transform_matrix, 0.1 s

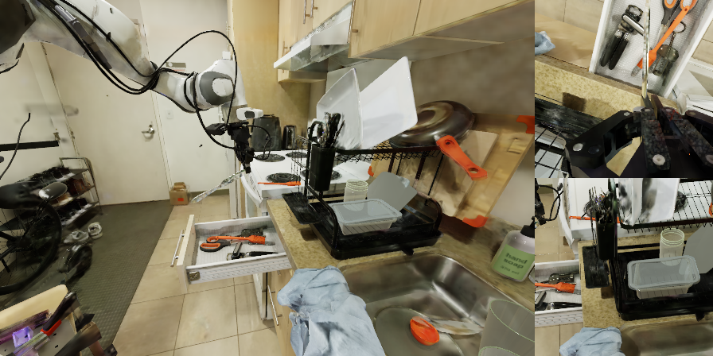R 674 0 203, 9 -14 -99, 32 94 -11, 5. Camera 203 -505 432, 71 61 -35, 66 -75 1
matrix: -0.944 0.315 0.092 0.674 0.301 0.943 -0.141 0.000 -0.131 -0.105 -0.986 0.203; gripper: 0.005

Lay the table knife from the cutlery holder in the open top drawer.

matrix: -0.980 0.197 -0.001 0.694 0.197 0.980 -0.015 0.022 -0.002 -0.015 -1.000 0.120; gripper: 0.000
